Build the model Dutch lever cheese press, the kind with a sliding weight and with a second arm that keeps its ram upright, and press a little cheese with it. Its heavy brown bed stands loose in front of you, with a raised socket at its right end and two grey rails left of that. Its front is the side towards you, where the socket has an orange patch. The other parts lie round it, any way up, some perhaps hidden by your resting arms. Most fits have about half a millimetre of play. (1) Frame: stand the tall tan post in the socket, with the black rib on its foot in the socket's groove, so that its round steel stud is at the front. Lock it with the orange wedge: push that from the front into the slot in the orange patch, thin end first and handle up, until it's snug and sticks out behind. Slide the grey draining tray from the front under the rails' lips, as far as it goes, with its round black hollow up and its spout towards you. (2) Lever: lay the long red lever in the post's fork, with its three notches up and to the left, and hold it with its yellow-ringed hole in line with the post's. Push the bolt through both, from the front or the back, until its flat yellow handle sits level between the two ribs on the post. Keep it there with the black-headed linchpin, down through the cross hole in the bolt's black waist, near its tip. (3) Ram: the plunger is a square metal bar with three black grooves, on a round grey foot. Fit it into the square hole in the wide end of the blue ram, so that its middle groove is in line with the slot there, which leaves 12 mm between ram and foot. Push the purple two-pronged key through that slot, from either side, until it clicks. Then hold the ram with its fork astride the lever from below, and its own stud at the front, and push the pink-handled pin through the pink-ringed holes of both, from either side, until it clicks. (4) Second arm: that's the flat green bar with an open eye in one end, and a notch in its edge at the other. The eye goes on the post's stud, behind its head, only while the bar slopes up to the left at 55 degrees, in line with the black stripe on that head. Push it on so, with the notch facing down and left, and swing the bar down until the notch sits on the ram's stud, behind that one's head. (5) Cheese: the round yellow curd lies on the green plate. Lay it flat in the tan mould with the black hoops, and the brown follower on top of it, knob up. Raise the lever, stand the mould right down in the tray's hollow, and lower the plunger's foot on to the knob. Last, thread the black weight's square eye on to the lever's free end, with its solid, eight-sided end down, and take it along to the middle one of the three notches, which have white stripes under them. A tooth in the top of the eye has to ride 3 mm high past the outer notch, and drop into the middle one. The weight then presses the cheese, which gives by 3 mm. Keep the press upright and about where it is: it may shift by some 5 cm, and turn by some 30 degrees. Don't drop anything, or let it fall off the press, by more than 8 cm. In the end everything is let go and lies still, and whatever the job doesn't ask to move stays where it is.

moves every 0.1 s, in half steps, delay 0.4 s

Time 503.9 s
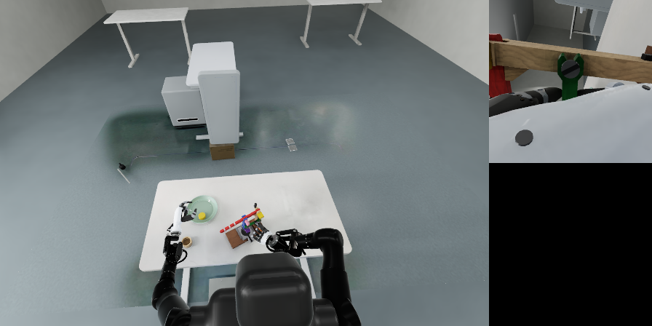C549 R505772378454499589515599509012e578700329 L421758397577505563440474575042e413736286

hold
R500500500500500500514
hold
hold
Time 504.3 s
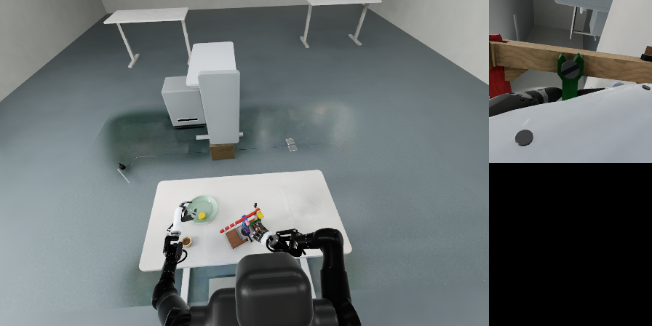C549 R506772378454499589514599508012e578700329 L421758397577505563440474575042e413736286

R500500500500500500493
R500500500500500500493
hold
hold
hold
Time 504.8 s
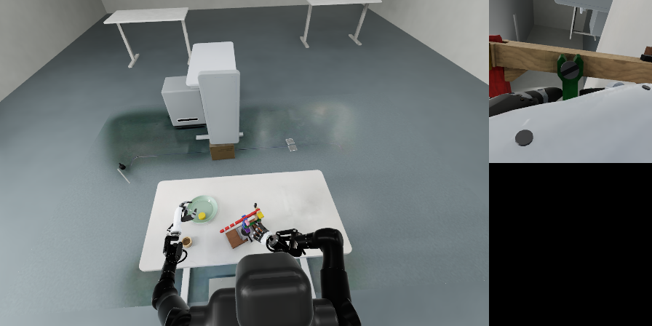C549 R506772378454499589515599508016e578700329 L421758397577505563440474575042e413736286

hold
R500500500500500500509
R500500500500500500509
hold
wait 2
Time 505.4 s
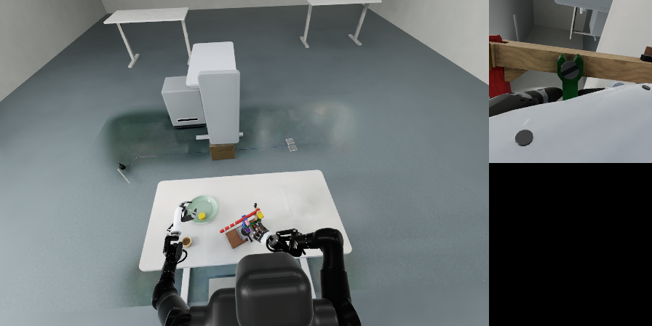C549 R506772378454499589515599508014e578700329 L421758397577505563440474575042e413736286

hold
R500500500500500500516
R500500500500500500516
R500500500500500500509
hold
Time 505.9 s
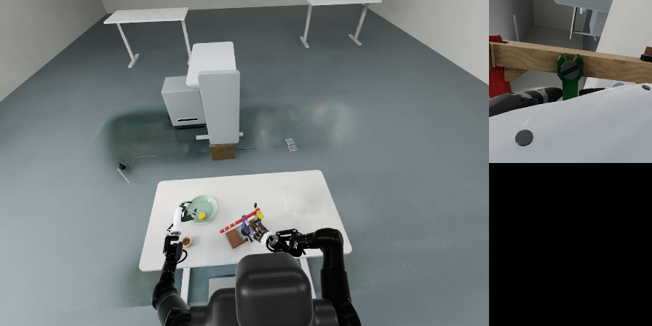C549 R506772378454499589515599508016e578700329 L421758397577505563440474575042e413736286

hold
hold
hold
R502500496
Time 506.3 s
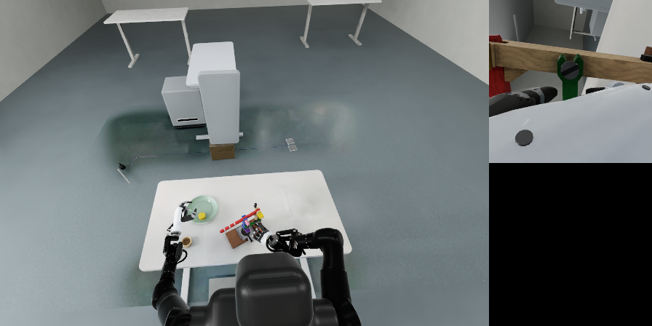C549 R506772378454499589515599508029e578700329 L421758397577505563440474575042e413736286

R505500492
R513500489
R519498489
R521498494
R514498497e502484500
R510498497e498482502
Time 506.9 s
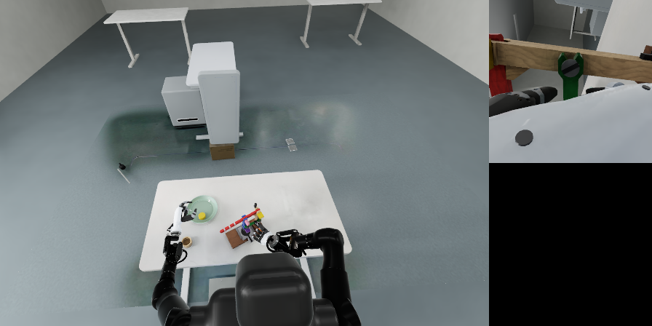C549 R506772377454499589514599508029e578699329 L421758397577505563440474575042e413736286

R506494496
R510498495
R514498495
R512498495
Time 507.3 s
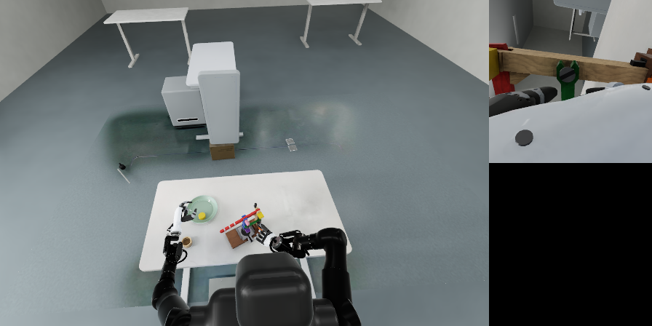C549 R510772376454499589515599508029e580698328 L421758397577505563440474575042e413736286

R508498497
Re496490502
Re494492502
R496498500
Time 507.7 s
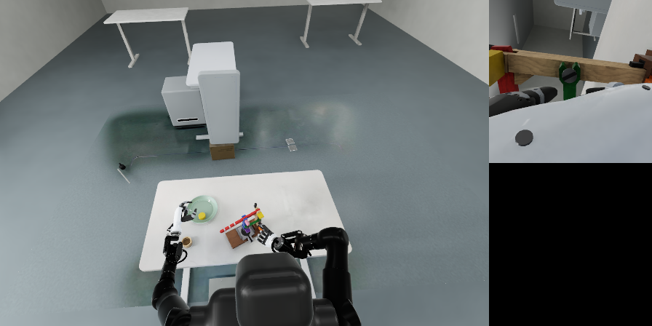C549 R512772375454499589514599508029e581696328 L421758397577505563440474575042e413736286

R496498500
hold
hold
L502504496498504506500e494496498
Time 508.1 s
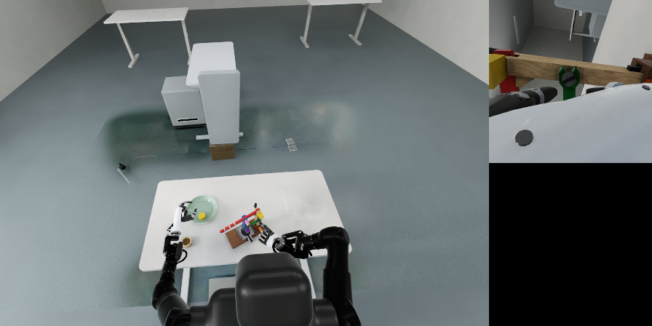C549 R513772375454499589515599508029e581695328 L421758397577505563440474575042e413736286

L505518482488516523500e473486488
L503542458476528546500e448468476
L483570431463534563500e429452463
L455592402454536575500e423438456
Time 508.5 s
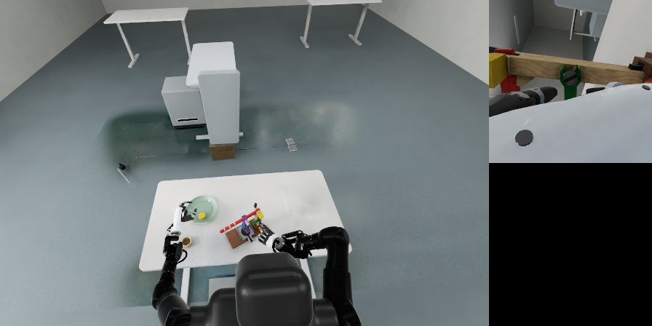C549 R512771375454499589514599508029e581695328 L422758397577506563440473576042e412736286

L427600382450532579500e427428454
L407590375452526573500e437426457
L406564389461520559500e455436465
L431534427475510538500e472458476
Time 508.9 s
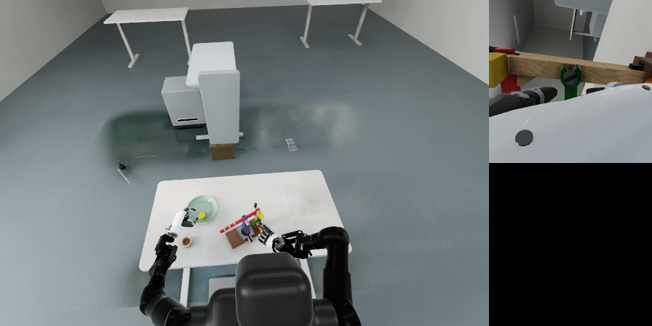C549 R512771375454499589514599508029e581695328 L423771386580545539469475592042e403729281

L468510470491502515500e489482489
L493502491
L498502496
hold
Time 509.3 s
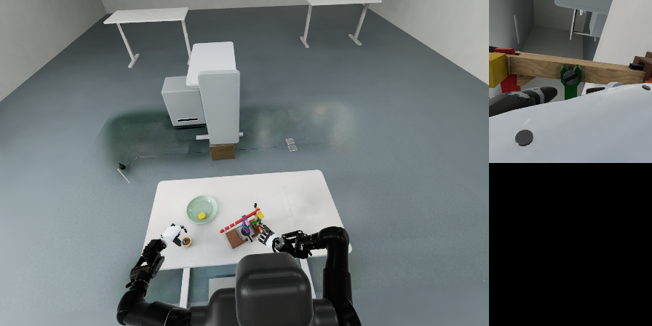C549 R512771375454499589514599508029e581695328 L408788363553585506494497600042e392717274

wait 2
L500502500500500500538
L500502500500502500538
L506512500500500500518
L512520503
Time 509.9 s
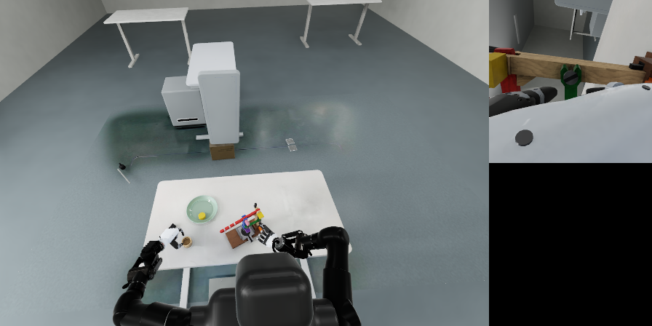C549 R512771375454499589514599508029e581695328 L405789361550587504495499600042e391715273

L516524501
L514522501
L510514501
L510512501
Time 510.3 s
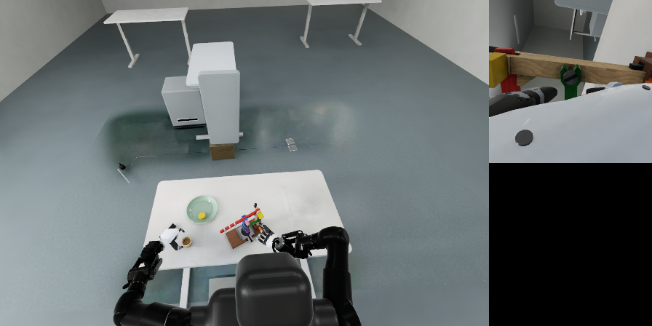C549 R512771375454499589514599508029e581695328 L405790361549587504494499600077e391716273

L510514501
L508510501
L504504500500500500493
L500502500500500500493
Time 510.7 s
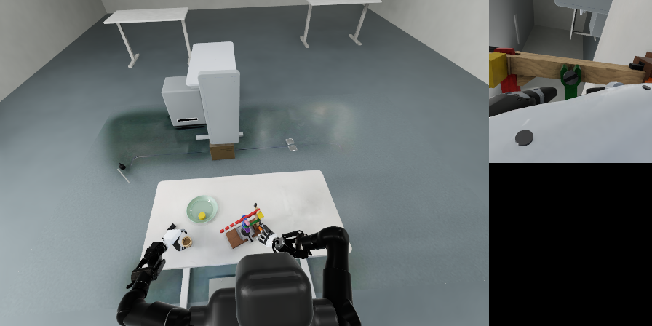C549 R512771375454499589514599508029e581695328 L408794361549587504494499600077e392718274

hold
hold
hold
hold
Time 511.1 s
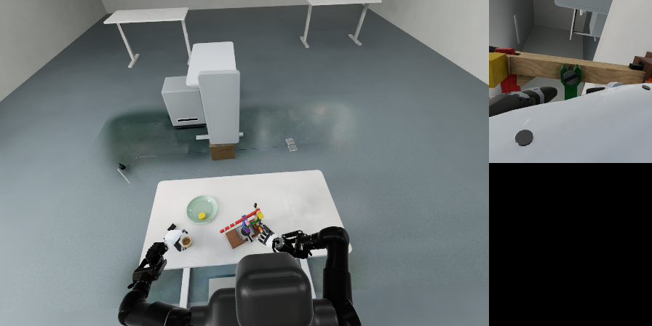C549 R512771375454499589514599508029e581695328 L409795361549587504494499600076e393719274

L502502500500502500490
L502502500500502500490
L502500502500500500491
L500500502500500500495
L502500500500500500460
L502500500500500500460
